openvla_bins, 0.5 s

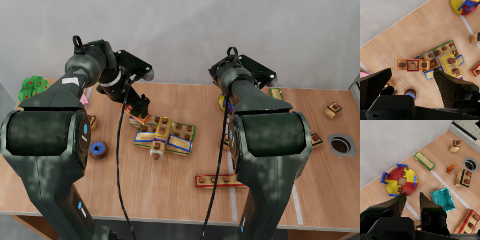R 182 -44 804, 36 25 90, 71 55 -44, 29. L -136 -42 778, 17 41 90, 78 49 -38, 99. Camera 712, 0 -58 -81

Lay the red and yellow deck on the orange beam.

132 129 138 133 134 138 72 128 128 128 128 128 128 255
